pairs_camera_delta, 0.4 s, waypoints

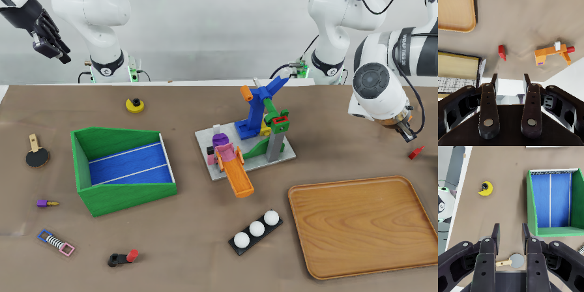R -374 -222 832, 29 48 83, 28 78 -55, 30. L 503 -51 944, 59 23 77, -32 -81 49, 39. Camera 896, 2 -58 -82

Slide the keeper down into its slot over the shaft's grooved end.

R: position x=-3 y=-9 z=+3 rotation rx=+0.7 ry=-1.3 rz=-2.2 grip=-1 | L: position x=+62 y=+70 z=+68 rotation rx=-0.9 ry=-4.5 rz=-14.7 grip=+1
